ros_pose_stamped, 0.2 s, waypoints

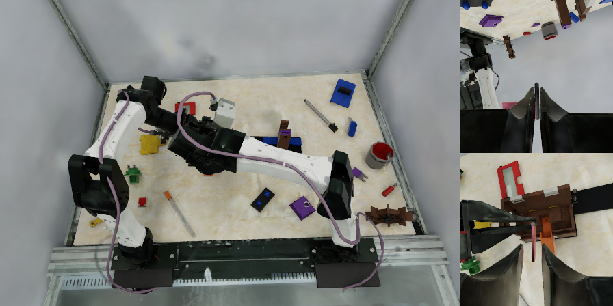R 275 86 266, 88 0 -47, -17 -94 -31, 21. L 317 102 231, 5 -72 -69, 94 -19 27, 4. Camera -194 7 963, 51 2 -86, -2 -100 -4
right_pose: {position: {x: 0.2753, y: 0.0860, z: 0.2656}, orientation: {x: -0.844, y: 0.154, z: -0.505, w: 0.092}}
right_gripper: {position: 0.0212}
left_pose: {position: {x: 0.3166, y: 0.1021, z: 0.2311}, orientation: {x: 0.744, y: 0.540, z: -0.210, w: 0.333}}
left_gripper: {position: 0.0042}

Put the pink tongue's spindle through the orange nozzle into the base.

right_pose: {position: {x: 0.2772, y: 0.0902, z: 0.2576}, orientation: {x: -0.849, y: 0.144, z: -0.499, w: 0.096}}
right_gripper: {position: 0.0000}
left_pose: {position: {x: 0.3168, y: 0.1023, z: 0.2303}, orientation: {x: 0.743, y: 0.541, z: -0.209, w: 0.334}}
left_gripper: {position: 0.0000}
